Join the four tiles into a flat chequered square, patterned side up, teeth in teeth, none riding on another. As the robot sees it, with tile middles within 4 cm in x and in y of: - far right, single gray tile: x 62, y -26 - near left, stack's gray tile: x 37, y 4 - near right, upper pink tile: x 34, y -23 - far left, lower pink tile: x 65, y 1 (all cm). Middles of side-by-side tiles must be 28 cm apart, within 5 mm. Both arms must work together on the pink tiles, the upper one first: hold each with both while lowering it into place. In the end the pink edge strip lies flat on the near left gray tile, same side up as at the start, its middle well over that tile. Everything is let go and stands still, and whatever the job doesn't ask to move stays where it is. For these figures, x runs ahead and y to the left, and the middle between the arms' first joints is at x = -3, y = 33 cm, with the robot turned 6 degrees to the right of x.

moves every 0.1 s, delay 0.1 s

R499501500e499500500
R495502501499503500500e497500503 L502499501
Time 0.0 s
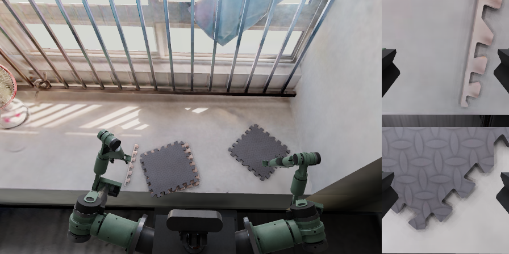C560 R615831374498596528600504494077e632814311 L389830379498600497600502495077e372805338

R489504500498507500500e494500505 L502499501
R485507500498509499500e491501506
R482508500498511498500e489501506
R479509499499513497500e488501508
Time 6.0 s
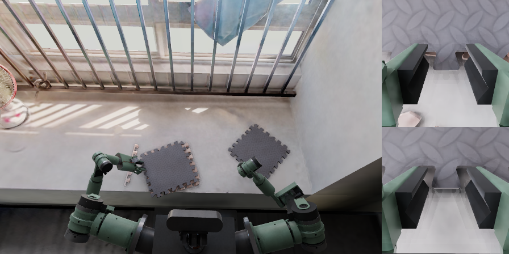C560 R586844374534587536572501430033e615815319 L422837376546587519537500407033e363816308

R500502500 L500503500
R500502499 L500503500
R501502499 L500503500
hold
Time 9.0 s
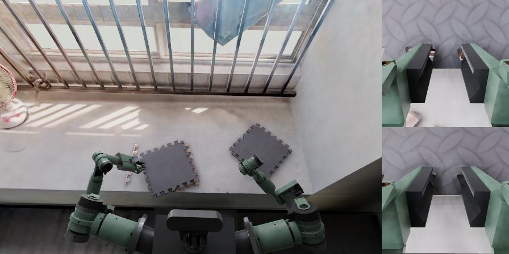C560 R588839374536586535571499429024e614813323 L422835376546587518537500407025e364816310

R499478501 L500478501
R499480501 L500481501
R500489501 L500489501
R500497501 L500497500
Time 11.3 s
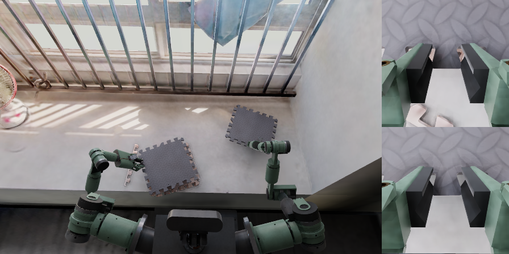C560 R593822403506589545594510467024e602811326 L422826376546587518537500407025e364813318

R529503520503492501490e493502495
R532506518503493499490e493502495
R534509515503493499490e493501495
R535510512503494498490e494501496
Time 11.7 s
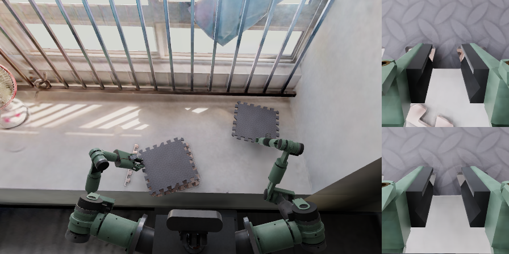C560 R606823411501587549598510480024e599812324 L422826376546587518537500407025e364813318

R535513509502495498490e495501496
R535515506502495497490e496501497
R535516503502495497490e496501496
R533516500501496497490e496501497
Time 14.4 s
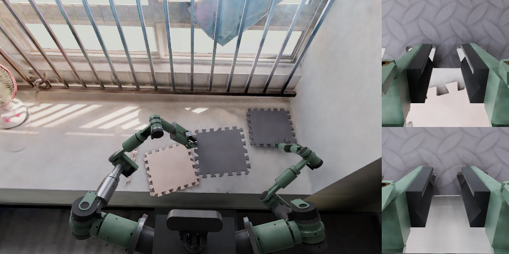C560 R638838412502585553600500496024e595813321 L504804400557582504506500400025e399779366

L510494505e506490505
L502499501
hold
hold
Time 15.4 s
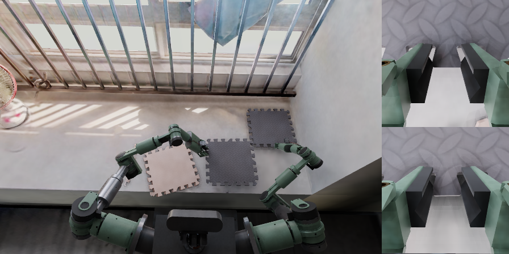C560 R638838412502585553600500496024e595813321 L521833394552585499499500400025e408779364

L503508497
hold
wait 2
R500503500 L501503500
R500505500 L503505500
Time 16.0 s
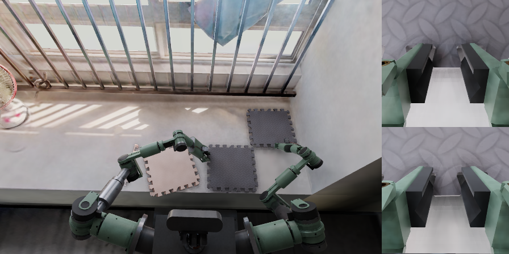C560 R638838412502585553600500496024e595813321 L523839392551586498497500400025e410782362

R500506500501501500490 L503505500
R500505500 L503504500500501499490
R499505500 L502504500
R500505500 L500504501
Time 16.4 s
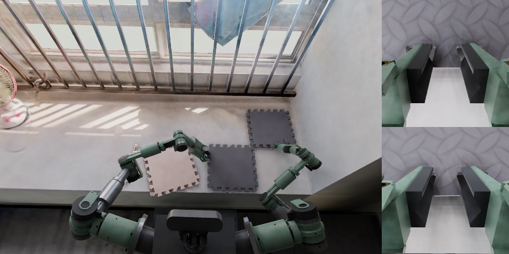C560 R638840412502584554600500496024e595814319 L524841392552585499497501400025e411783362

R500504500e505504494 L500504501
R500504500501500501490e506504493 L501504500
R500504499 L501503500
R500503499 L500502500
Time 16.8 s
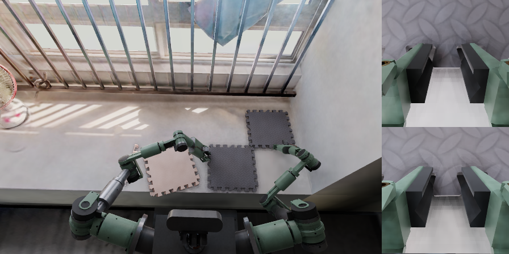C560 R637843412501584554600501496024e595815317 L524842393552585498497500400025e411783361

L500502500
R500502500 L500502500
R500503500 L500502500
R500503500 L500502501
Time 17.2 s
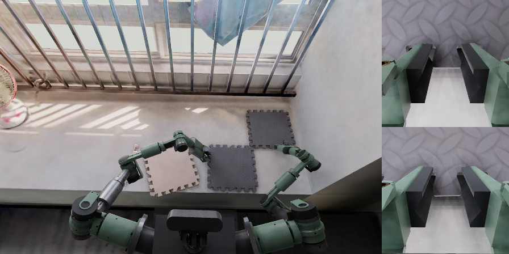C560 R638843412502584554600501496024e596815316 L524843393552585498497500400025e411783361

R501502500e506503496
R501502500e507503495 L501501500
R501502499 L501502500
R500502499 Le496497502
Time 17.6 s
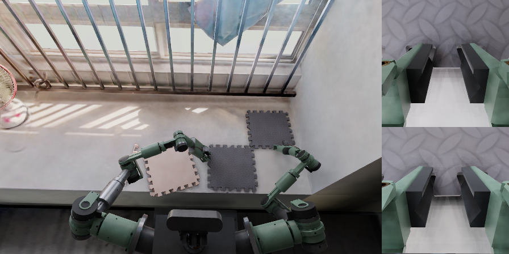C560 R637844412501584554600501496024e597816315 L524844393552585498497500400025e411783361

R501501500 Le496497503
R502501501 L500501500
R502501501500501499490 L499502500
R502500500
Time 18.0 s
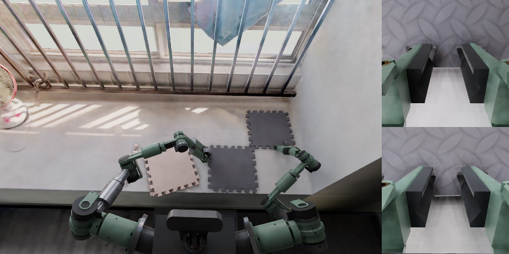C560 R638845412502584555600501496024e597816315 L525844392553585498496500400025e411783361

hold
Re505501498
Re505501498
hold
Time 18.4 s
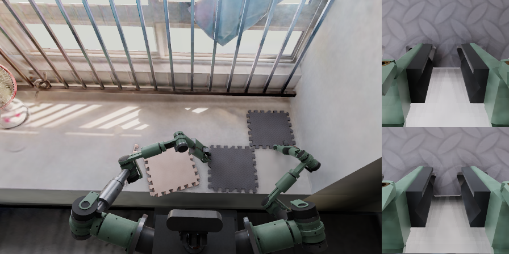C560 R638845412502584554600500495024e597816314 L525844392553585498496500400025e411783361

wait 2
R500500499
R500501498
R500501497
R500500497
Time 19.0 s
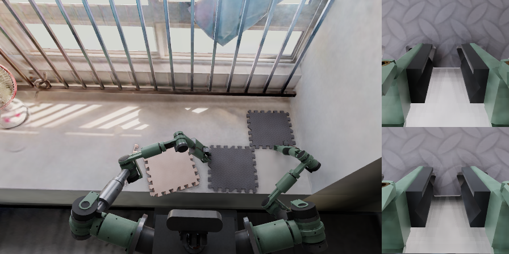C560 R638845411502584555600500495024e598817314 L525844392553585498496500400025e411783361

R500500498
R500500498
R500501497500501501490
R500501497
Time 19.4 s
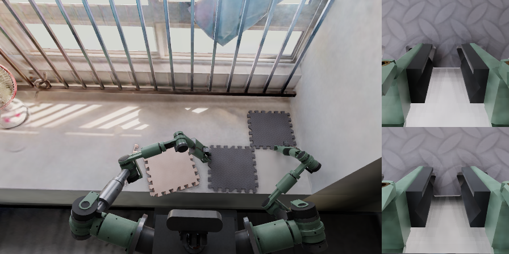C560 R639845411503584555600500494024e598817313 L525844392553585498496500400025e411783361

R500500498
R501500498e506502497
R501500498e507502496
R501501498
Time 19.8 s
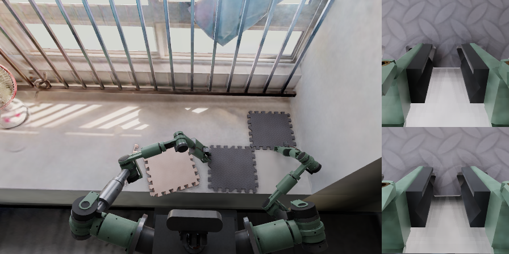C560 R639845410503584555600500494024e598817312 L525844392553585498496500400025e411783361

hold
R500500498
hold
hold
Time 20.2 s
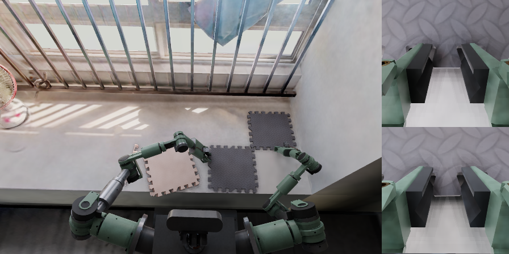C560 R639845409503584555600500495024e599818311 L525844392553585498496500400025e411783361

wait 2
R501500500
R502501500
R503501500
R503500500
R502500501
R501500501
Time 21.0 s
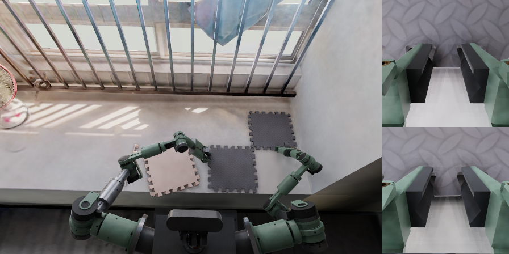C560 R639845409503583555600501495024e600818311 L525844392553585498496500400025e411783361

R501499501
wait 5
R500501500500501500514 L501500500500500499514
R500500500500501500511 L500500500500500500510
R500500500500500500511 L500500500500500500509
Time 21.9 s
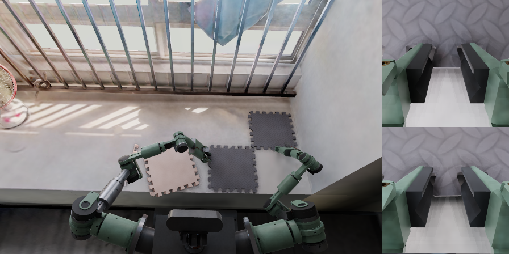C560 R640845409503584555600501494027e600818311 L525845392553585498496500400028e411783361

hold
hold
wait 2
R500495500 L498495502
R499491500 L497489504500499500500
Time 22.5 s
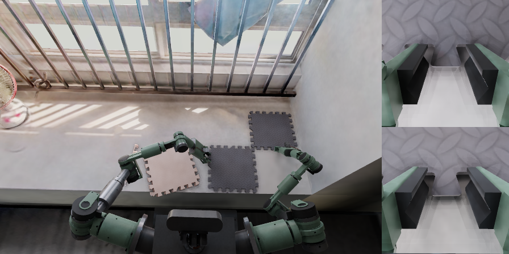C560 R640845409503584554600501494033e600817312 L524845392553585498496500400033e410783361

R499485501 L495484503
R500481503 L494481501
R501476507500500499527 L485477500500500500527
R502474510500500499527 L477474498500500500527
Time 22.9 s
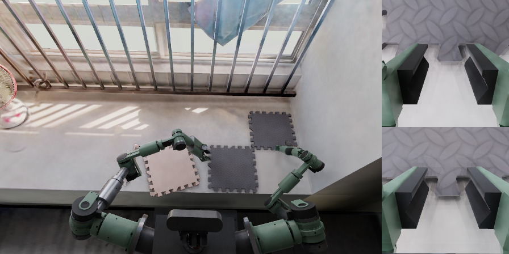C560 R640839409503584554600501494037e602816316 L522838393553585498497500400036e408781363

R502469513500500500520 L470470498501500500520
R502466515500500500505 L467468497500500500505
R503464516 L466467498
R502465515 L466466498
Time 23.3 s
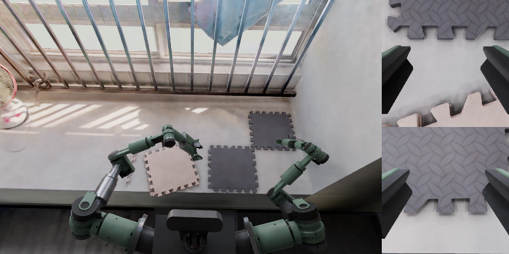C560 R641826414503584554600500494060e605810326 L510825392553585498497500400059e397777366

R502465515 L465466498
R502465515 L465466497
R502465515 L466466497
R502465515 L466466498
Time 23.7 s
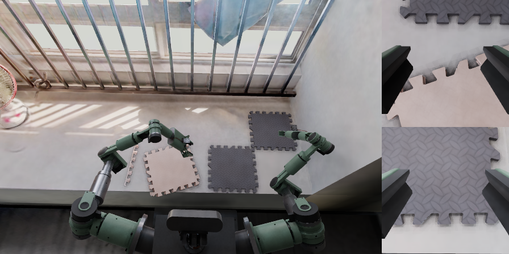C560 R642812420503584554600500494060e609801338 L495811391553585498497500400059e386772368

R502464515 L466466498
R503464515 L466466497
R502479509 L480480498
R501493502 L494495500
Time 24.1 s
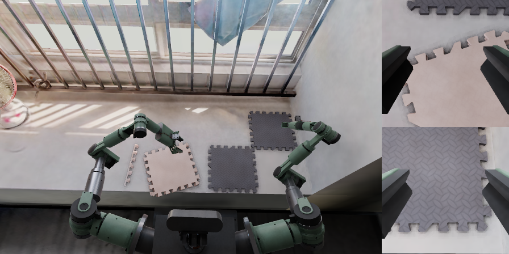C560 R643798426504584554600500494060e612792347 L482797391553585498497500400059e376766370

hold
hold
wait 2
L501501499e500503499
L501505494499501498500e498511495
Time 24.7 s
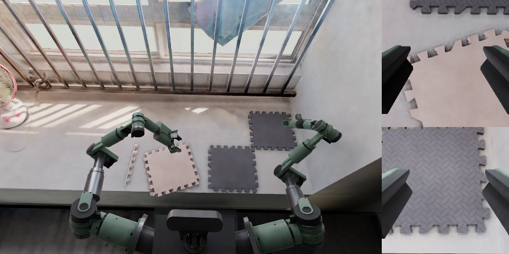C560 R643797427503584555600500494060e613790349 L481797391553585499497500400059e375766369

L501511488498502495500e494522488
L501517483497503492500e490532481
L500521479496503490500e489541473
L497523477496502489500e487547465
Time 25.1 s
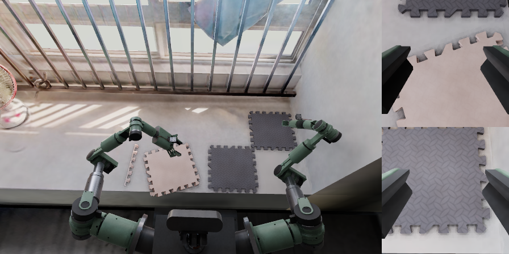C560 R643797427503584555600500494060e613790349 L481802386560580494493497400059e372776363

L494524475496500488500e485549457
L490525474496499487500e483550448
L485525475497497487500e482549439
L479525477498495487500e481545431
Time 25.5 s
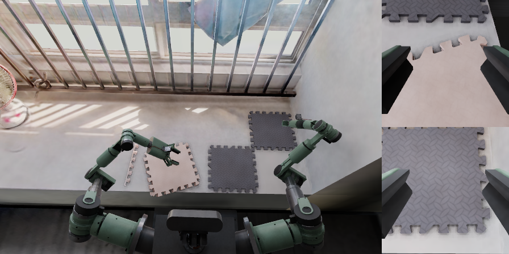C560 R643797427503584555600500494060e613790349 L478811376573568490492494401059e365795344

L473525479499493488500e481540424
L467525481499490490500e482532420
L461525482500489492500e483524418
L457525483501488495500e485516419
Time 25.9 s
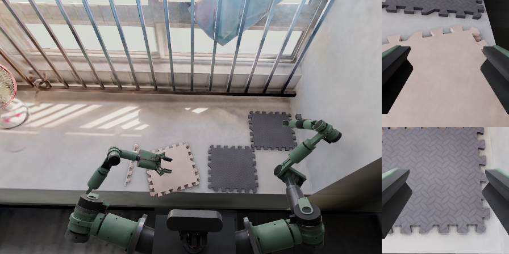C560 R643797427503584555600500494060e613790349 L466820368584554499502494400059e356810314

L454524483501488497500e487508422
L453522483501488499500e489501427
L455520483501489501500e491496433
L459517484501490502500e493493443
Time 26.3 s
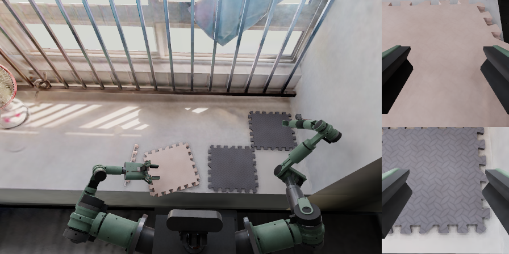C560 R643797427503584555600500494060e613790349 L447829363585551514519497402059e350813283

L465513486501492502500e495491453
L474510489501494502500e497492466
L484506493500497502500e498495481
L494502497e499498493
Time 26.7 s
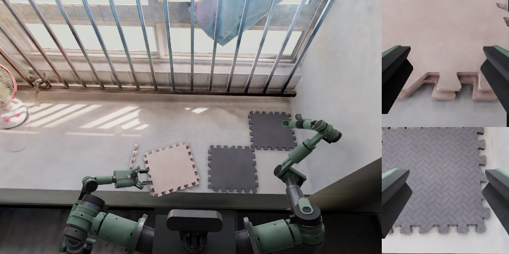C560 R643797427503584555600500494060e613790349 L433834358581553524529499404059e347811266

hold
hold
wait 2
L500502500500500500475
L501504499500500500475
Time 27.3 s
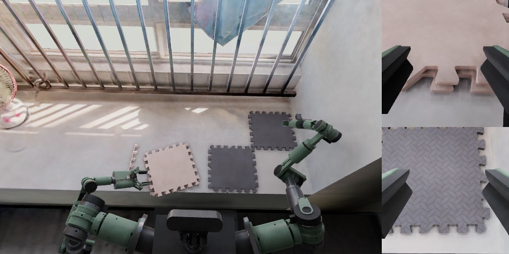C560 R643797427503584555600500494060e613790349 L433834358581554524529499404056e347810265

L501504499500500500481
L500504500
L500504500
L501503499
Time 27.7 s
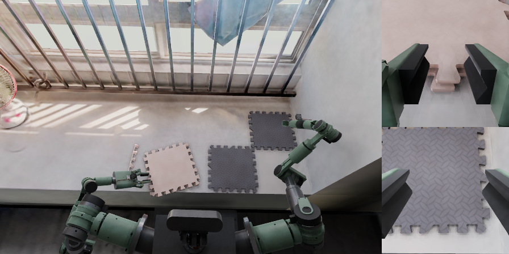C560 R643797427503584555600500494060e613790349 L433836358581553524529500404032e348810264

L501503499
L500503500
L500502500
hold
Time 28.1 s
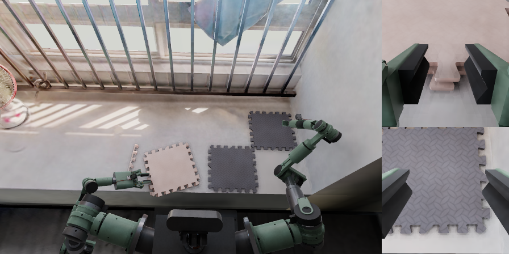C560 R643797427503584555600500494060e613790349 L433837358581553524529500404032e348811264

L500502500
L500503500
L500502500
L500502500
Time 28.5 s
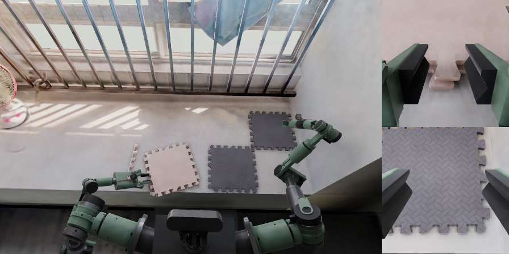C560 R643797427503584555600500494060e613790349 L433838358581553524529500404032e349811264

L500503500
L500503500e496497497
L500502500e496497498
L500503499
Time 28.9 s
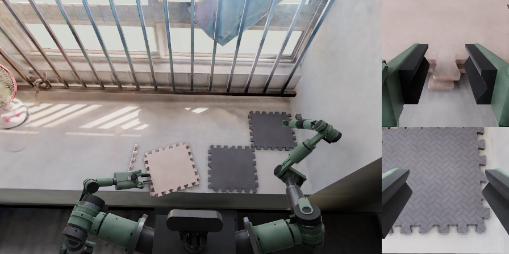C560 R643797427503584555600500494060e613790349 L433839358581553525529500404032e348810263

hold
hold
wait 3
L499501501
L499502501
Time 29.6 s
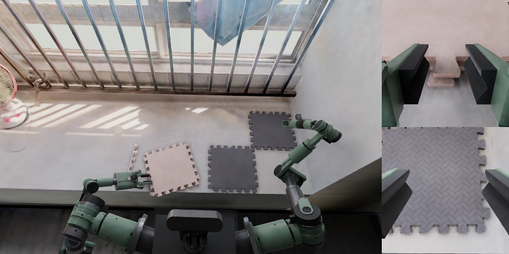C560 R643797427503584555600500494060e613790349 L433839357581554524529500404032e348810263

L500503500
L500505500
L500504500
L500503499
